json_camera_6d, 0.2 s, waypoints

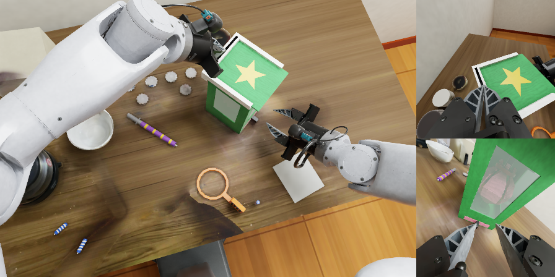R 164 -51 840, -62 -45 65, 46 -87 -17, 34. L 27 -189 728, 55 -13 83, 51 83 -21, 0. Camera 870, 4 -28 -96
{"right": {"position": [0.164, -0.051, 0.840], "rotation": [-0.642, -0.189, -0.743, 0.456, -0.873, -0.172], "gripper": 0.034}, "left": {"position": [0.027, -0.189, 0.728], "rotation": [0.661, -0.542, -0.520, 0.515, 0.831, -0.212], "gripper": 0.000}}

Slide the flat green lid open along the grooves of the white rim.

{"right": {"position": [0.176, -0.048, 0.811], "rotation": [-0.688, 0.082, -0.721, 0.348, -0.834, -0.428], "gripper": 0.031}, "left": {"position": [0.027, -0.185, 0.730], "rotation": [0.659, -0.546, -0.518, 0.518, 0.828, -0.214], "gripper": 0.000}}
